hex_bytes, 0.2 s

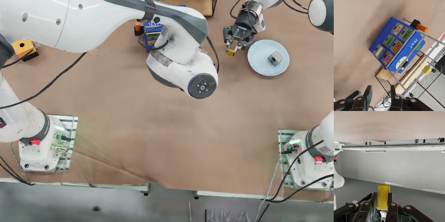R 246 879 558, -44 0 -90, 90 0 -44, 19. L 82 786 522, 1 66 75, -66 -56 50, 29. Camera 1061, 0 94 34, 100 0 0

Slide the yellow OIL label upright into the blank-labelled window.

800800800800800800FFC73A6B68116B35E4AC3A50
